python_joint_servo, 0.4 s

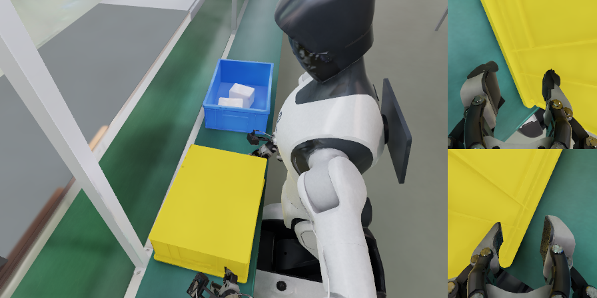R joints 39 59 -93 -129 -58 -7 15, 207 -152 64, 65 50 -57, 36 -86 -35, 48. L joints 132 -7 -85 -96 4 -37 -9, 235 353 59, 32 -67 -67, -35 -74 57, 49. Camera 176 645 1042, 13 -66 -74, -98 -19 0
right.servo_j([0.677, 1.034, -1.616, -2.247, -1.013, -0.128, 0.269])
right.gripper.move(0.048)
left.servo_j([2.297, -0.130, -1.476, -1.681, 0.076, -0.651, -0.152])
left.gripper.move(0.049)

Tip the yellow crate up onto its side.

right.servo_j([0.651, 0.996, -1.544, -2.242, -0.938, -0.190, 0.262])
right.gripper.move(0.050)
left.servo_j([2.312, -0.142, -1.473, -1.781, 0.090, -0.565, -0.135])
left.gripper.move(0.050)
